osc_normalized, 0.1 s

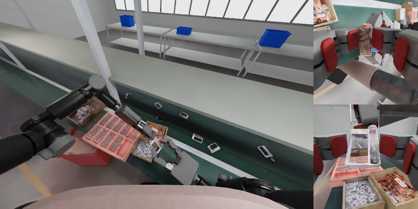R 349 1 236, 60 78 16, 79 -61 -3, 33. L 384 24 263, -25 -67 -70, -49 -54 68, 21. Base. Camera 80 2 881, 69 -1 -73, 0 -100 1

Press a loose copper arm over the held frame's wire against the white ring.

[0.000, 0.000, 0.000, 0.000, 0.000, 0.000, 0.55, 0.000, -0.005, -0.003, 0.000, 0.000, 0.000, 0.60, 0.000, 0.000, 0.000]
